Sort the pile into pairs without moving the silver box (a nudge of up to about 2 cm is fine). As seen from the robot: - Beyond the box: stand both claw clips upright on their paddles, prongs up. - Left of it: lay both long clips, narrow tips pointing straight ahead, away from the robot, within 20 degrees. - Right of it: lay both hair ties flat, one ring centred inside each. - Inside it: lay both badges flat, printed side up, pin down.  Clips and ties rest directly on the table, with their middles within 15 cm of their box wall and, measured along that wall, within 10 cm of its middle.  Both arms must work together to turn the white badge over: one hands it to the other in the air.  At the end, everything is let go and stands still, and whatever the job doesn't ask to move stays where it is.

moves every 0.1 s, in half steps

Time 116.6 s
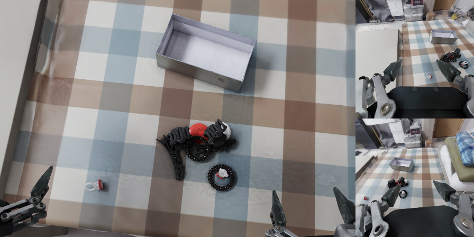C575 R542637263497561579600499504089e581553129 L436639273523561575596500471089e394561136

R484514517496488498476
R468528534494478499476
R451544564492464499481
R437560580488456497494
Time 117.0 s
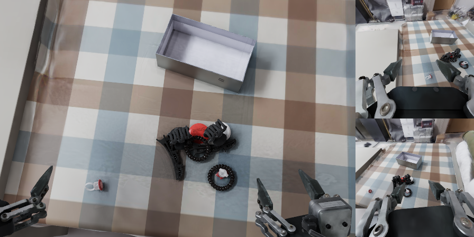C575 R533645270482566573597500524065e585559139 L436639273523561575596500471089e394561136

R440566589490454493500
R438568589490454493500
R441574586490454493500
R443576587492456492500
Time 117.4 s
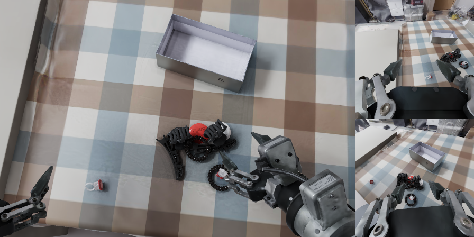C575 R519659285462572558584500555065e588572164 L436639273523561575596500471089e394561136

R455566570494466493500
R466550553494474493500
R484528528495488496500
R496510514
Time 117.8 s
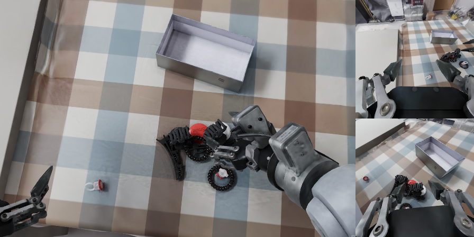C575 R513667294457575550575499566065e586577180 L436639273523561575596500471089e394561136

R500504500
R501504498
hold
hold
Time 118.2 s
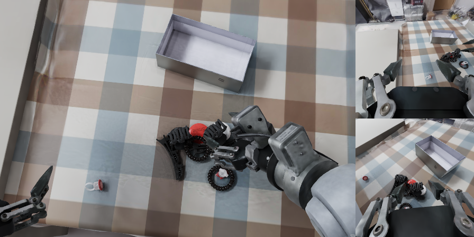C575 R513668294457575550575499566065e586578180 L436639273523561575596500471089e394561136

hold
hold
R498514499500488500500
R496528500500478500500
R505546504501482498500
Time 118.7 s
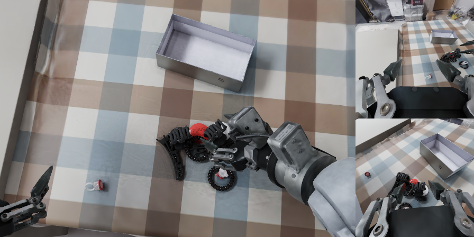C575 R512671294452575545568500573065e586577183 L436639273523561575596500471089e394561136

R507554505501490498500
R503546499
R499532497
R500514500500500500469
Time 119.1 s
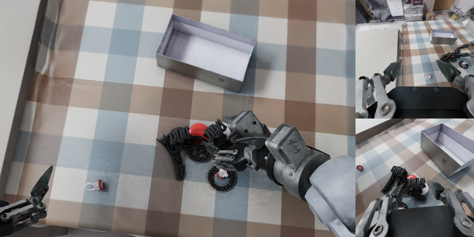C575 R513679294451576544566500575062e584579186 L436639273523561575596500471089e394561136

R500504500500500500469
R499498502502498501477
R499498502502498501488
R502500501500500500488
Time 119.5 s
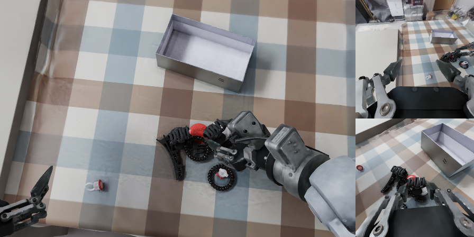C575 R512679294451575544566500575047e584579186 L436639273523561575596500471089e394561136

R502500501500500500488
R500474500
R500448500
R500432504
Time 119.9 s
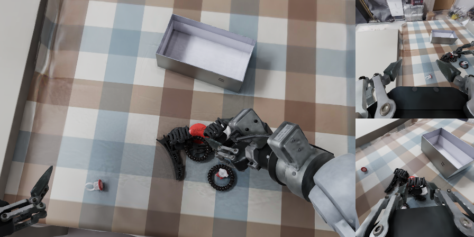C575 R512673294451576543566500575047e586578186 L436639273523561575596500471089e394561136

R500432504
R499458502
R499484502
hold
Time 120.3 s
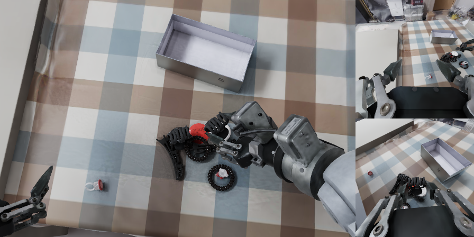C575 R512667294451575544566499575047e588576185 L436639273523561575596500471089e394561136

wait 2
R503490528500508500490
R506480557500516500490
R505464600502526501490
R507456625502532501490
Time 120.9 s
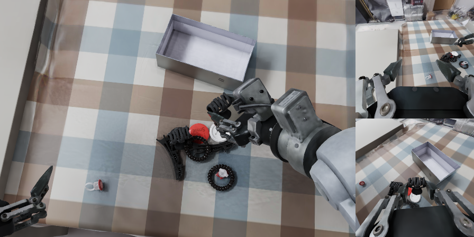C575 R514664303456576548573500568047e585578187 L436639273523561575596500471089e394561136

R505458639504534502490
R508466643504534502490
R507480640502534501490e436522588
R508488643502536501490e430514598
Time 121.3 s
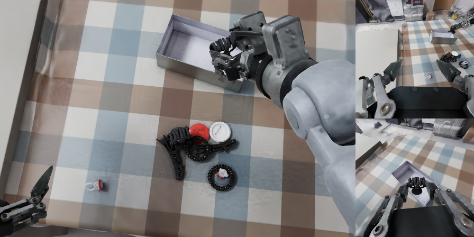C575 R517658334471575559589499545047e570585204 L436639273523561575596500471089e394561136

R506500642500534500490
R504510639500534500490
R507540625500532500490
R507570610499528502490
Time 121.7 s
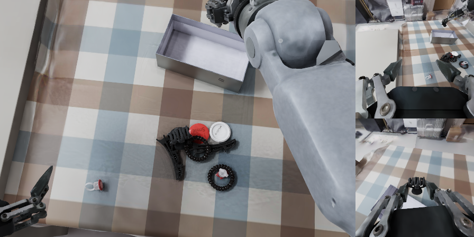C575 R518661357483575565597499526047e555586221 L436639273523561575596500471089e394561136

R507588575497520501490e431462599
R508586551498516499490e441454592
R511564524498506495490
R505546504
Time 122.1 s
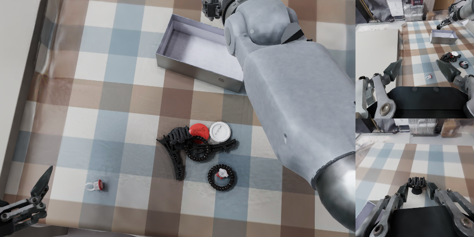C575 R519678368490575565599500515047e542579238 L436639273523561575596500471089e394561136

R504524502
R500514500
R499504502500500500514
R497500501500500500513
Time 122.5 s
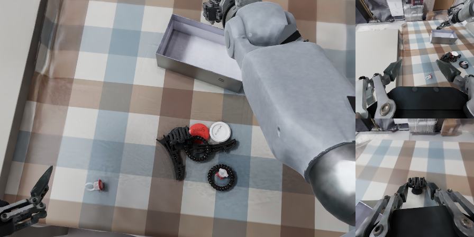C575 R520680368491576565599499515052e540578240 L436639273523561575596500471089e394561136

R497498501500500500511
R497498503
hold
hold
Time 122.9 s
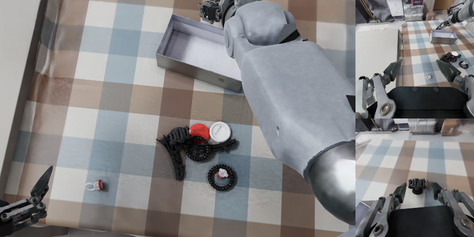C575 R519680368491576565599500515059e540578240 L436639273523561575596500471089e394561136

hold
R500478496
R499456491
R498444490
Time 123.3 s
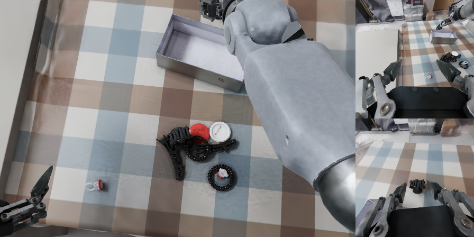C575 R519675367491576564599499515059e544579237 L436639273523561575596500471089e394561136

R497444488e552510470
R497466492e537502485
R499488497
R499502497
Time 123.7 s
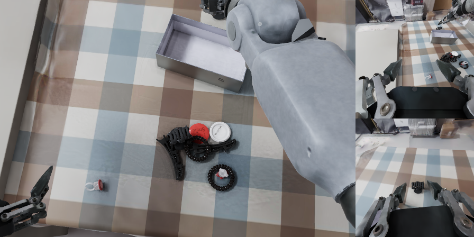C575 R519669366491575565599500515059e550581233 L436639273523561575596500471089e394561136

hold
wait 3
R489494465500496500505
R479486432498494499505
R465484389498492499500
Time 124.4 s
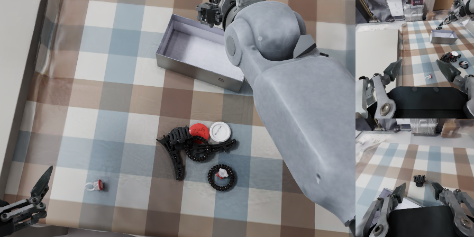C575 R517668357490576564598498517063e554584225 L436639273523561575596500471089e394561136

R454478369497490501500
R448488353497490503500e565516399
R449494354497490501500e563506409
R449502354498486499500
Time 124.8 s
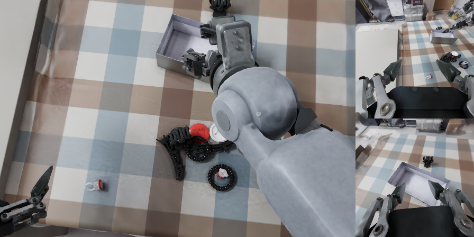C575 R508666330486577562597499524064e565587206 L436639273523561575596500471089e394561136

R445508350496488500500
R449514350496490500500
R447516351496488500500e538490427
R458516375496490500500e538484451
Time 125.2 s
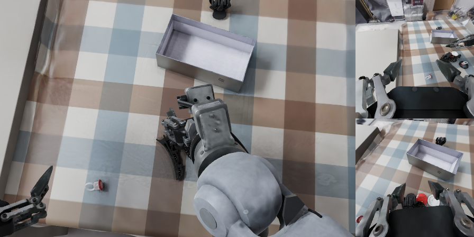C575 R499669302482579558595499530064e571587191 L436639273523561575596500471089e394561136

R468514401497492501500
R482504451
R493502480
hold
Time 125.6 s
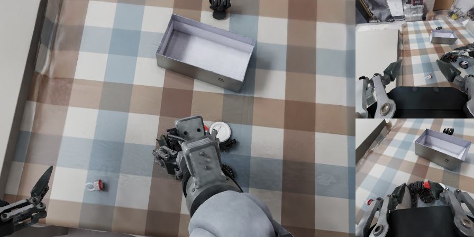C575 R496670292480580557594500533064e573586187 L436639273523561575596500471089e394561136

R501498503
R503498503
R502498505
R501498503
R500516504500494500500
R499536506500488500500
R503548503499492497500
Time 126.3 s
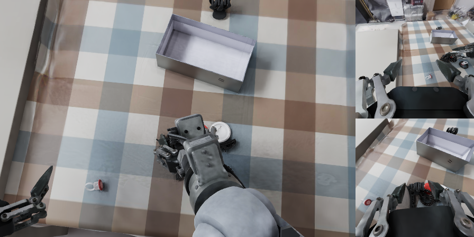C575 R496674293478579557593500537064e574585189 L436639273523561575596500471089e394561136

R504550500
R497536497e500498520
R497526497e507496520
R500512500501498498471
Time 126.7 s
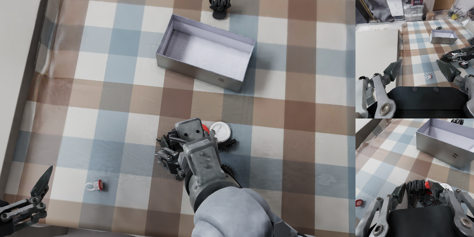C575 R495680293478580556593499538061e574585192 L436639273523561575596500471089e394561136

R501506498500498500471
R501502498500500500478
R501502498500500500489
R499502497500500500489
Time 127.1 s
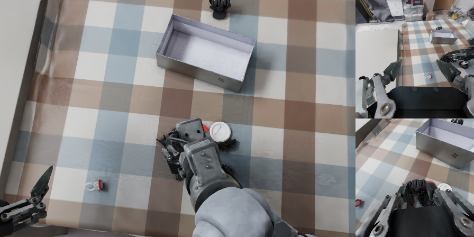C575 R496680293478579557593499538046e574585192 L436639273523561575596500471089e394561136

R499502497500500500489
R499476497
R499450497
R497434501
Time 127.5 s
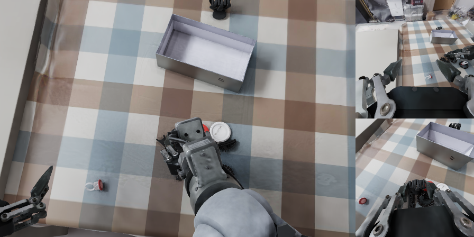C575 R496675293478580556593499538046e576584191 L436639273523561575596500471089e394561136

R498432504
R499458502e520488509
R498484504e512492512
hold
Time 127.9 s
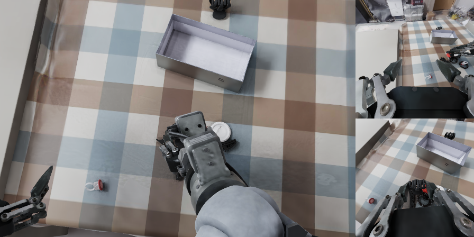C575 R496668293478580556593499538046e579583192 L436639273523561575596500471089e395561136

hold
hold
hold
R517490527 L523512503486492503460
R533482555 L545526506471486507460
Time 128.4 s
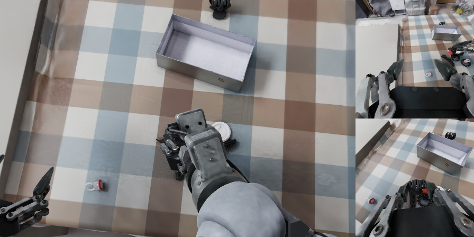C575 R496667295477580556592500538046e579582194 L438642272519568570597500475071e396565139

R557470596501504498490 L590528519458478506460e562608583
R568464616501506498490 L609540525447472508466e396628762
R573462629503508499490e520468580 L631542530443476502478
R577468631503508499490e519462587 L613576510425474511488e456606856
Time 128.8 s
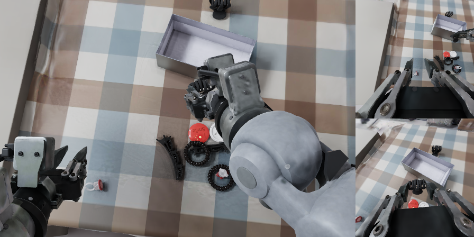C575 R506662313479580556594501535046e581579204 L454645277511581557599493491031e396582160

R578480633503506497490 L625602497406470512500e564600828
R577490631501506498490 L632612498397470512500e507506969
R576500628501506498490 L644612503392470508500e542474945
R577500631501506498490e482466588 L624620505385466509500e592452888
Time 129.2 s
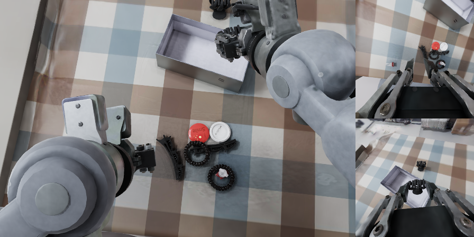C575 R522660341481580557595500532046e580573221 L482661277515597519598483509028e401591208

R571530618501506498490e468470589 L581610513393466515500e613442803
R565554606501506498490 L559586530412466512500e620438728
R552568577 L523546538450474511500e576446643
R542560559 L494522530481486509500e525464574
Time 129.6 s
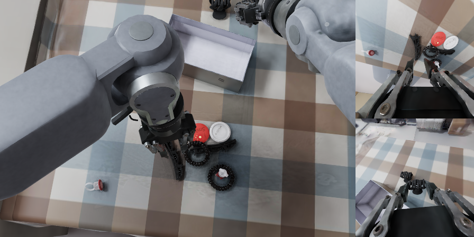C575 R533670360482579558596500529046e571569236 L493673280512597477595496530028e415584243

R525534533 L489510510498498506500
R513512510 L496504500
hold
hold
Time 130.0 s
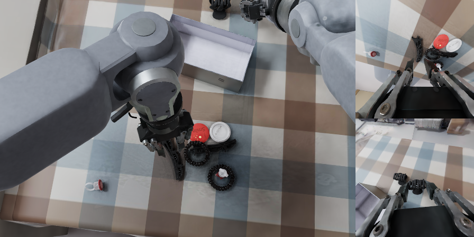C575 R535673363483580558596500528046e566569240 L492674280510597476595497530028e415583246

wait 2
R498518499 L501520503
R500534500 L502542505
R501540498 L499552502
R503534497 L496552498e509484525
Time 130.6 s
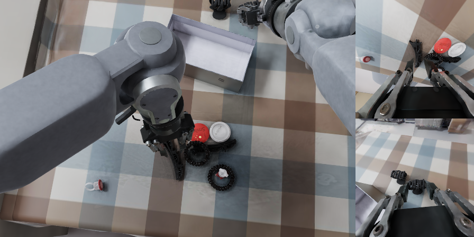C575 R535678363483580558596500529046e562570241 L493681281511596476595496530028e418583246

R503522499 L496538498e499478532
R502514501 L488526503
R502506501 L492514503
R501504498 L498508499
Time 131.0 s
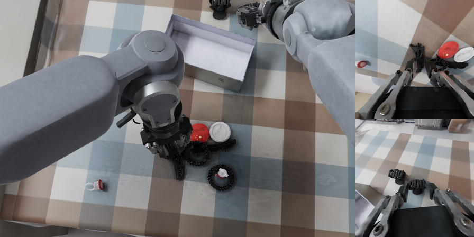C575 R535680363483579558596500529046e560570243 L492686281510597476595497530028e418580250

R501504498500502500514 L503502499500500500480e497488516
R501504498500502500514 L501502498500500500480e496488515
R501502498500502500512 L495502502500502500486
R501500498500500500505 L497500501500500500490
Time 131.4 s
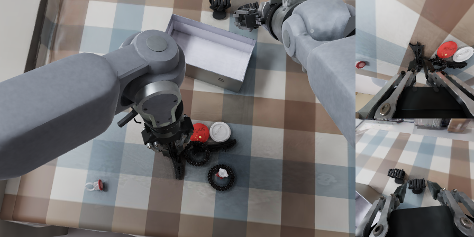C575 R535681363483580558596499528058e560570242 L493686281511597476595497530018e418579251

L499500497500500500490
L499500497500500500490
hold
hold
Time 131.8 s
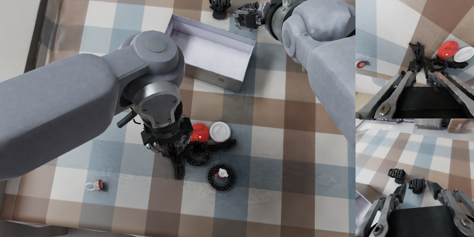C575 R535681363483580558596499528059e560570242 L492686281510597476595497530018e417579251

R500478496 L500478500
R499458491 L500456500
R498444490 L505444504
R494444489 L509444504e479476524
